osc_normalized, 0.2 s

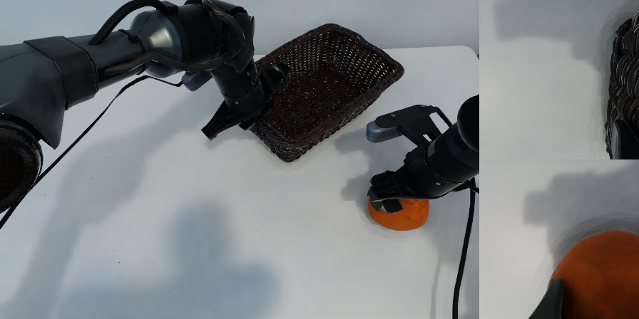R 253 -231 52, 8 3 -100, 28 -96 0, 77. L 384 -8 75, 14 -21 -97, 59 -77 25, 13. Camera 58 8 506, 51 2 -86, -1 -100 -3

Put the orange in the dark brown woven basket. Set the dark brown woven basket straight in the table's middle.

[-0.001, 0.000, 0.016, -0.008, -0.002, 0.001, 0.28, -0.006, 0.006, 0.006, 0.002, 0.004, -0.001, 1.00]
